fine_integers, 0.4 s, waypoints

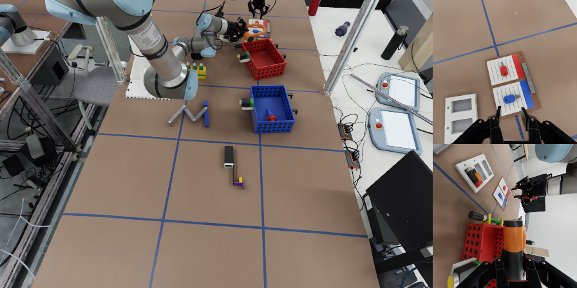R 503 226 200, 71 53 -47, 41 23 88, 35. L 595 559 116, 6 19 -98, 95 -31 0, 46. Camera 416 -1124 1014, -3 58 -82, 100 6 1
50327,22564,19995,11309,20873,12918,3513,59476,55905,11649,-24372,-17715,-2446,4610

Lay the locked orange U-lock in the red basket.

55358,23770,18555,10418,19692,9485,0,56627,40972,18437,-30017,-12082,-232,4570
